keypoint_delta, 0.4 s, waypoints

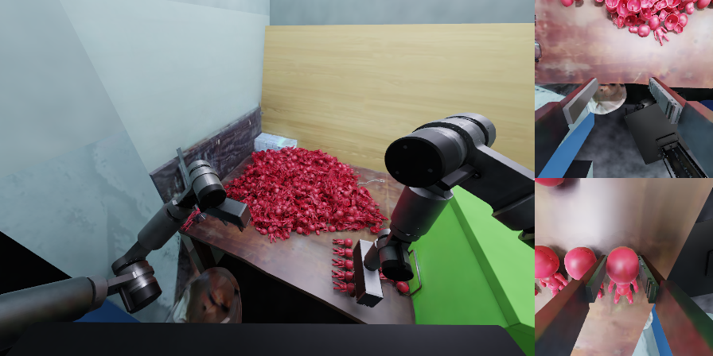R 295 690 249, 0 100 0, -28 1 -96, 31. L -119 540 397, 10 97 23, 92 0 -39, 57. Base. Camera 720, 0 63 78, 100 0 0

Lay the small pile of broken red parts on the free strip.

R500506500502500510496501489 L500500500496500502504500498 B500500500
